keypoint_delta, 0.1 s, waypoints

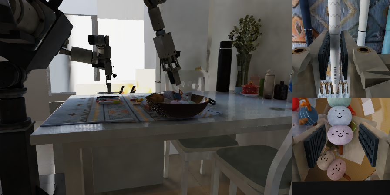R 114 65 745, 32 94 10, 31 0 -95, 36. L -236 167 1180, 0 100 -1, 22 0 -97, 11. Camera 214, 0 17 99, 100 0 0

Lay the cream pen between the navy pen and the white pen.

R500500499501500497499501506 L500518500497500511502500490
